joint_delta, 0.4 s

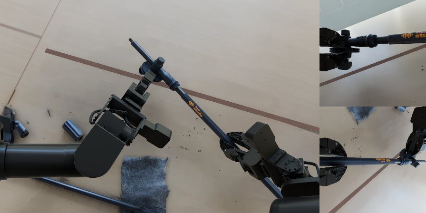R joints 6 -34 8 -117 4 44 50, 412 -193 90, 39 54 -74, 82 -58 1, 20. L joints -43 30 -87 -99 -56 56 -34, 541 58 109, 80 -12 -58, -49 41 -77, 10. Camera 178 -55 1007, 30 7 -95, 22 -98 0

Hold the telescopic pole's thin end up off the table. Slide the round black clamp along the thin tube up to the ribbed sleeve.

R493498508507503501503480 L487491495508501493460490
